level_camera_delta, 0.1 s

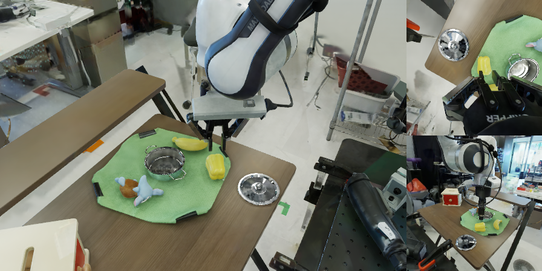R 31 524 592, 0 100 0, -99 0 -11, 27. Camera 620, 0 64 77, 100 0 0

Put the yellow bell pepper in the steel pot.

R499512501500500500538
